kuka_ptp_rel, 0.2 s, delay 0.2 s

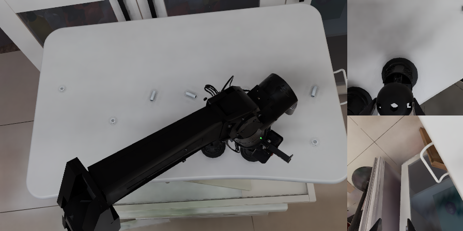R joints 7 104 104 -73 8 -142, 400 -293 116, 21 -13 -97, 55 84 0, 24. L joints -52 111 105 -61 -6 -10, 287 -32 76, 20 -14 -97, -62 -78 -1, 35. Camera 0 11 849, 40 14 -90, 5 -99 -13

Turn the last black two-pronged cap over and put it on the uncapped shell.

R: GRIP(23.3)
L: PTP_REL {A1 0.10, A2 -0.12, A3 -0.44, A4 0.44, A5 0.02, A6 0.15}
L: GRIP(0.0)
